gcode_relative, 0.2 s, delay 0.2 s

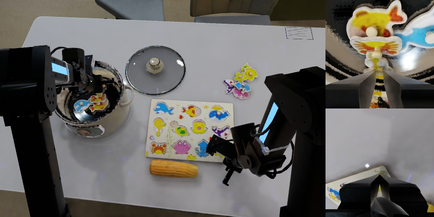R 239 -175 23, 29 10 -95, -81 55 -19, 0. L 494 279 71, 42 -5 -91, -3 100 -7, 11. Camera -1 0 850, 46 5 -89, -1 -100 -6

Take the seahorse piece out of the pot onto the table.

T1 G91 G1 X0.0 Y0.0 Z0.4 A0.3 B0.1 C-0.3 S0.0
T2 G91 G1 X4.3 Y1.1 Z5.9 A0.0 B0.0 C0.0 S0.0
